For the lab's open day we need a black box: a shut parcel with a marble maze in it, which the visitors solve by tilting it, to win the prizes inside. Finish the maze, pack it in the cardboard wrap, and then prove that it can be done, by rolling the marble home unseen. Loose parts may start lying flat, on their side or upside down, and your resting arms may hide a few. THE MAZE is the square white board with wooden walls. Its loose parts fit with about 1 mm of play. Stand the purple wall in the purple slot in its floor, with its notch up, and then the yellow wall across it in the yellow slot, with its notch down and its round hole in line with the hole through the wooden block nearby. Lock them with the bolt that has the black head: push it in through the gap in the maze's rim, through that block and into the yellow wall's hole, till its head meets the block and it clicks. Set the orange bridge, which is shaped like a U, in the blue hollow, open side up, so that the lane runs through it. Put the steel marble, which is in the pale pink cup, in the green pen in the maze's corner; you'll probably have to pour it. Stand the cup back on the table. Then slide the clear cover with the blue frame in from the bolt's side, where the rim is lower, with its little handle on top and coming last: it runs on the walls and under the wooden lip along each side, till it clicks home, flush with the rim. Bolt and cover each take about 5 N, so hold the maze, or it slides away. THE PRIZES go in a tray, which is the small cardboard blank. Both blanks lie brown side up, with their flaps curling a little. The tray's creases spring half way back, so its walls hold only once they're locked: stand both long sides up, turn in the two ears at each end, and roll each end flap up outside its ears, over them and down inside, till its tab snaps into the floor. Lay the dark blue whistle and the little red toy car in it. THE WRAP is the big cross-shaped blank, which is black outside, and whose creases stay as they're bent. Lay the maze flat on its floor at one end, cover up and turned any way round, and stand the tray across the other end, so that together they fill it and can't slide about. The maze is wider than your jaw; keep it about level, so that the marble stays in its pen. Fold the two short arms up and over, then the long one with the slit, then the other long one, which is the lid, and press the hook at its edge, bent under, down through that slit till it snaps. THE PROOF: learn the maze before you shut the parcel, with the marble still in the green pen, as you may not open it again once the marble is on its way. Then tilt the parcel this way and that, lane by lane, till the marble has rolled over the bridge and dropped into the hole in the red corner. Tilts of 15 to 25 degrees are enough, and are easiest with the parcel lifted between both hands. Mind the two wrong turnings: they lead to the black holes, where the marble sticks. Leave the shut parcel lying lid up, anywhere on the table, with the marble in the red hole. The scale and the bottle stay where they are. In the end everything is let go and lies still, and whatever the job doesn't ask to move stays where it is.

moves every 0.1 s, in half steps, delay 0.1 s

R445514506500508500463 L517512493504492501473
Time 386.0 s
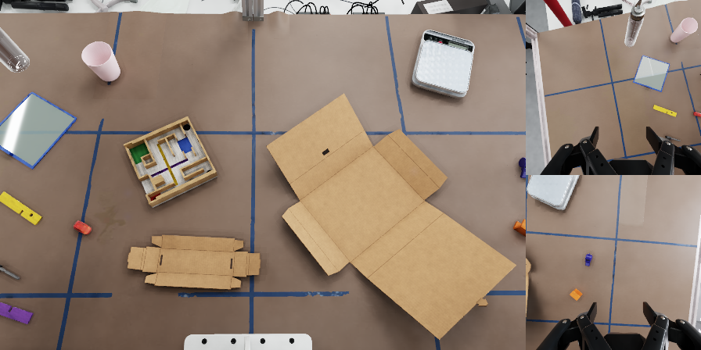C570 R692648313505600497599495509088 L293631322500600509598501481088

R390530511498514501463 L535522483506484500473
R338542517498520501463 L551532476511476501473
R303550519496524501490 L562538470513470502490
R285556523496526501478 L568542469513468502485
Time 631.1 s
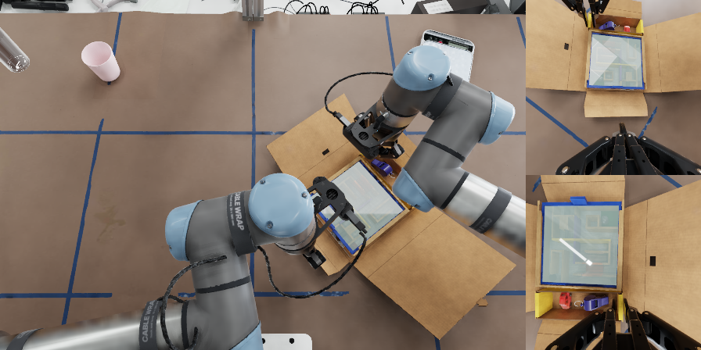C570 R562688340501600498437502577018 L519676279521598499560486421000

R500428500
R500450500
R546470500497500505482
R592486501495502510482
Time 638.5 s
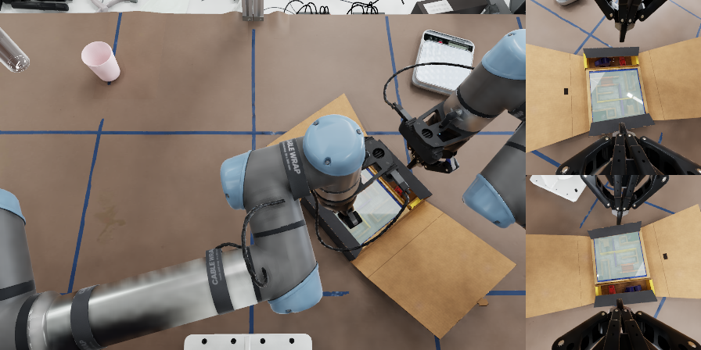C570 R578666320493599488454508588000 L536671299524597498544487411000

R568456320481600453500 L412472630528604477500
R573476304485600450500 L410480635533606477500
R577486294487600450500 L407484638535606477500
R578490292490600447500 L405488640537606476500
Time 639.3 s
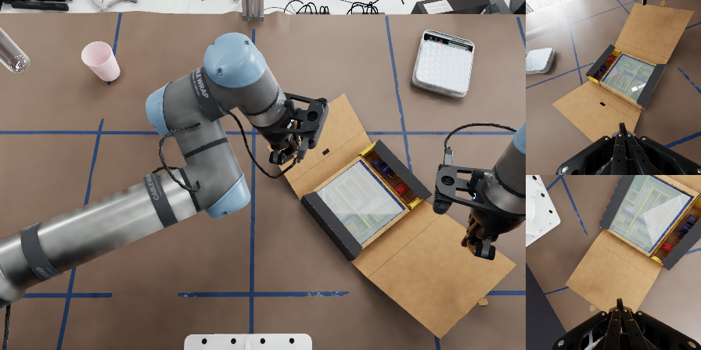C570 R595659275516595472540519589000 L516668330540592496460513409000

R580492291502596439500 L415532623547602475500
R560494341502572451500 L436530591536576481500
R542496391502548466500 L458520561525552486500
R523496438500528481500 L479506534514530491500
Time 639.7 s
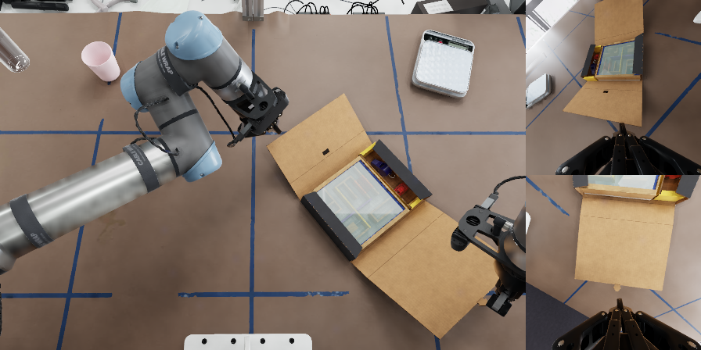C570 R603658253525590465572507569000 L506672344546588494433531433000

R511498469501514491500 L491496518507516496500
R506500486501506496500 L499492509504508499500
R502500493 L502490506
L503488503
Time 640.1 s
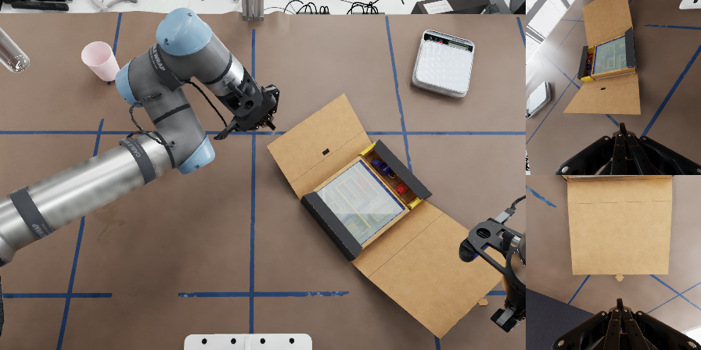C570 R606658246528588462580500560000 L503674347548587494426537444000

L503492501
L503494501
L502496499
hold
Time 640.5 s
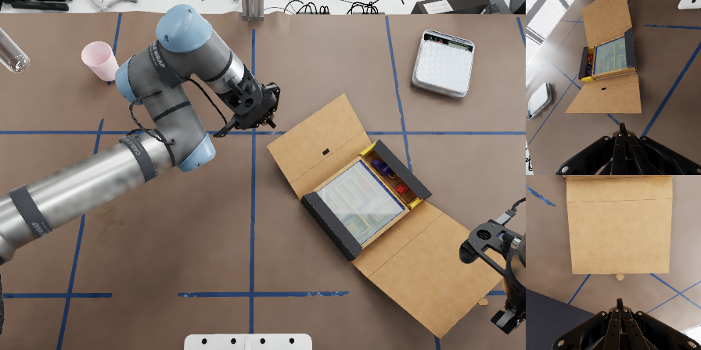C570 R606658245529588462580500560000 L504672348548587494425537445000

hold
hold
hold
hold
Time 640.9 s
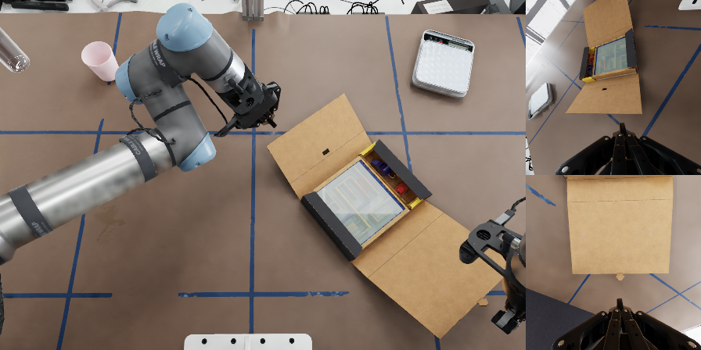C570 R606658245529588462580500560000 L504672348548587494426537445000

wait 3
R504512501 L499508498
R507522502 L504512499
R507540502 L506516498
R506552500 L508518498
R504562499 L518524497
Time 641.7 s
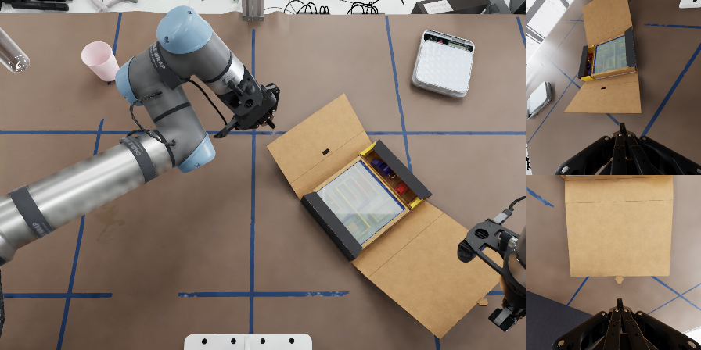C570 R606659246528588462580500560000 L503673348548587494426537444000

R504568499 L526534496
R501554497 L530544495
R499538498 L534550496
R497524503 L536554495
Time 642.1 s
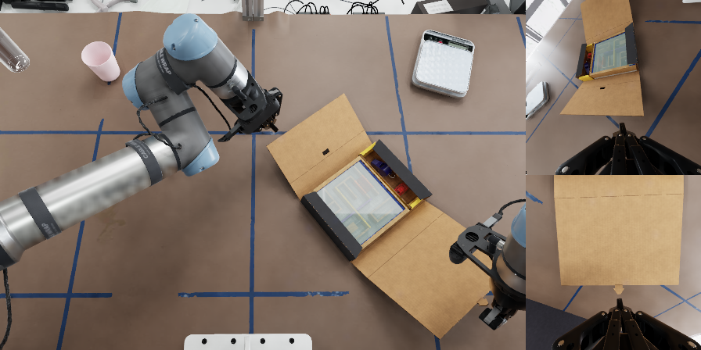C570 R607667246529588462580500560000 L505678348548587494426537444000

R492518509 L538556494
R490508514 L530542495
R486502517 L524528495
R487496519 L516514497
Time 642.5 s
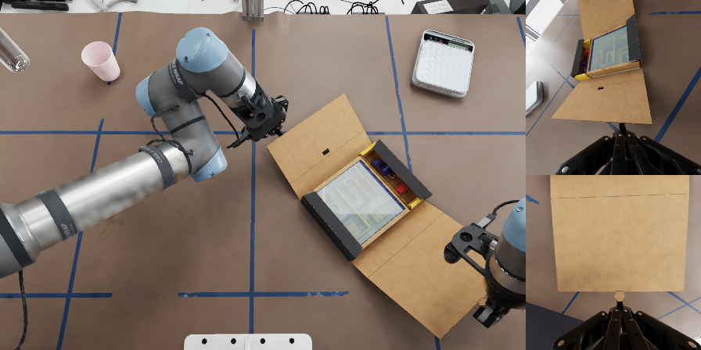C570 R606670247529588462580500560000 L509684347548587494426537444000

R484492517 L510504497
R484492517 L508500498
R484494517 L506498498
R486498517 L504496499
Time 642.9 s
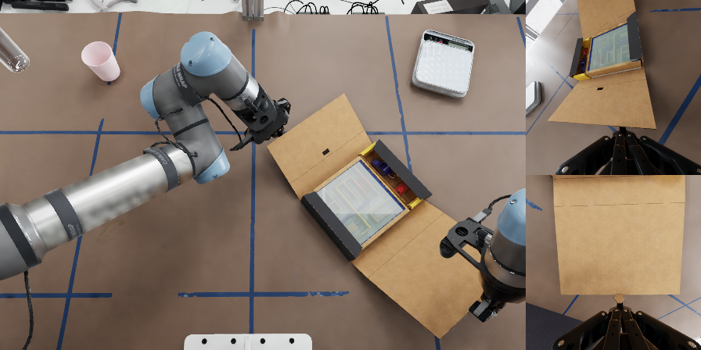C570 R604669249529588462580500560000 L510686347548587494426537445000

R486504517
R491504513
R494504508
R497502505
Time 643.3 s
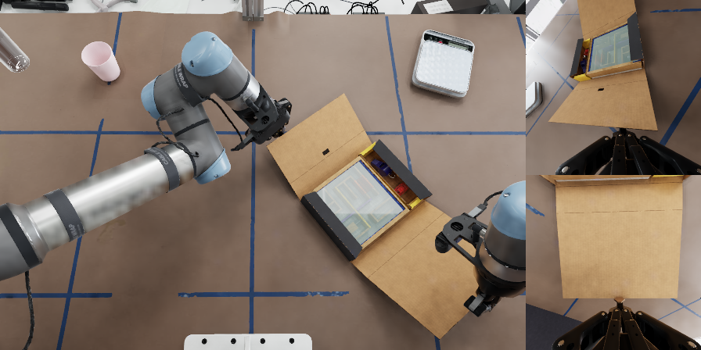C570 R603669251529588462580500560000 L511686347548587494426537445000

hold
hold
L496502501
L496504501
L496502501
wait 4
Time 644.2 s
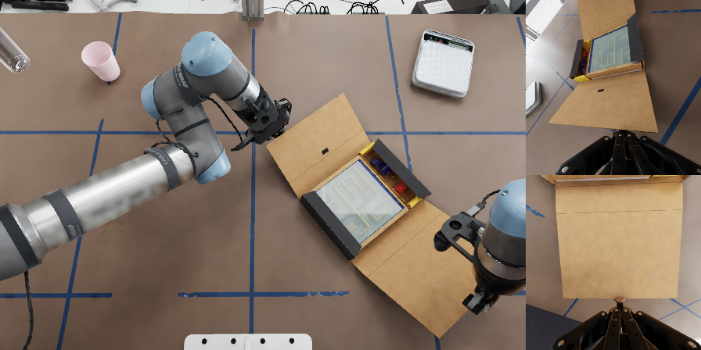C570 R603670252529588462580500560000 L511685347548587494426537445000

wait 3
R507494489 L501500502
R516490478 L497500505
R518488478512498505500 L501492502
R521488479523496507500 L505484496
R517490486535494512500 L514464485499500498500
R514492491542492514500 L521448475497500497500
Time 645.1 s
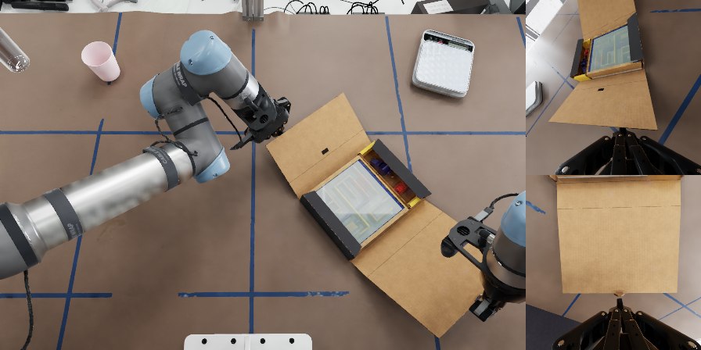C570 R604668249527590466579499561000 L510685347548587494426537445000

R510494497547492517500 L527438465
R508494500548490519500 L531430457495502497500
R507492502550490518500 L535428451495502497500
R507492502550490518500 L540430446495502497500
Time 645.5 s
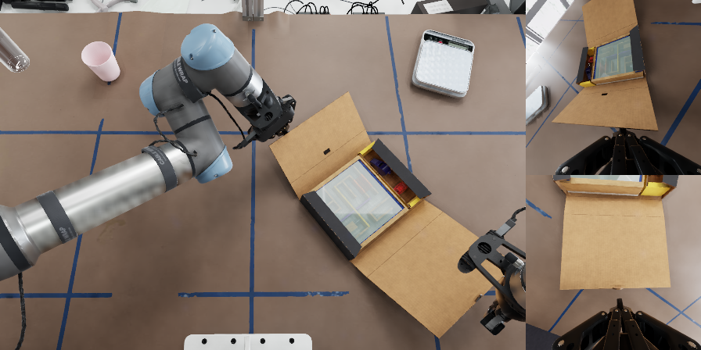C570 R606668249523596485577492563000 L513678344549587493426537444000

R507492502550490518500 L544436440494502495500
R507490502550492518500 L547440435494502495500
R507490502550492518500 L548446433494502495500
R507490502550490520500 L551450430494504495500
